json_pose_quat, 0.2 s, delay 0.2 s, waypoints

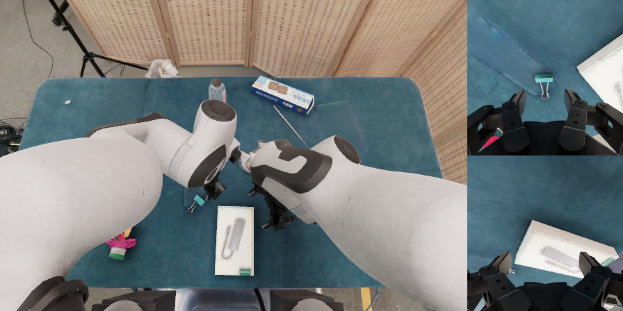R 300 -116 84, -19 46 -86, -93 -37 1, 85. L 360 46 84, -23 20 -95, -67 -74 1, 50. Camera 151 -47 873, 37 0 -93, -1 -100 0
{"right": {"position": [0.300, -0.116, 0.084], "rotation": [0.143, -0.800, 0.541, 0.217], "gripper": 0.085}, "left": {"position": [0.360, 0.046, 0.084], "rotation": [0.052, -0.922, 0.356, 0.145], "gripper": 0.050}}

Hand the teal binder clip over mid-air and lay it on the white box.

{"right": {"rotation": [0.144, -0.799, 0.542, 0.216]}, "left": {"position": [0.358, 0.049, 0.067], "rotation": [0.055, -0.922, 0.355, 0.147]}}
